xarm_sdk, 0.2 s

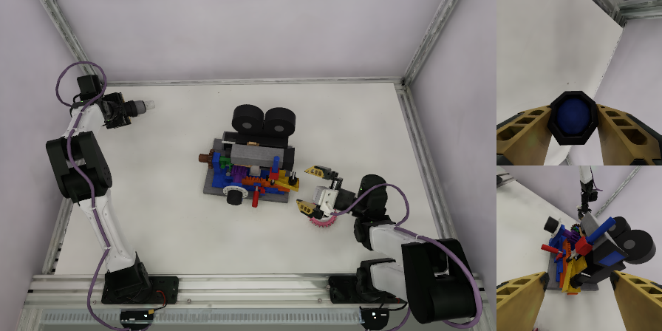R 245 -141 138, 46 87 -16, 74 -28 62, 79. L 559 427 84, 63 -7 -77, 76 22 61, 50. Camera -159 -4 966, 49 2 -87, 0 -100 -2
right.set_servo_cartesian([244.5, -141.3, 138.0, 104.4, -50.4, 141.0])
right.set_gripper_position(726)
left.set_servo_cartesian([558.6, 427.3, 84.4, 141.7, 11.0, 97.7])
left.set_gripper_position(462)

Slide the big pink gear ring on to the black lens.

right.set_servo_cartesian([242.7, -146.9, 120.4, 114.3, -53.6, 129.7])
right.set_gripper_position(735)
left.set_servo_cartesian([559.1, 427.1, 81.7, 142.0, 11.2, 97.8])
left.set_gripper_position(81)
